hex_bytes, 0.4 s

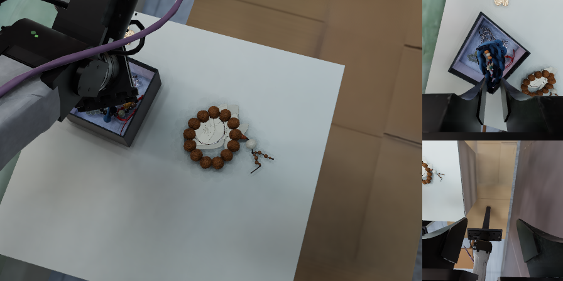R 296 450 50, 12 88 45, 97 0 -26, 87. L -134 661 244, -5 92 40, 98 -3 20, 23. Camera 755, 0 97 26, 100 0 0

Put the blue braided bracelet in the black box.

8008008008008008000008088087F47FC80F7F4C86
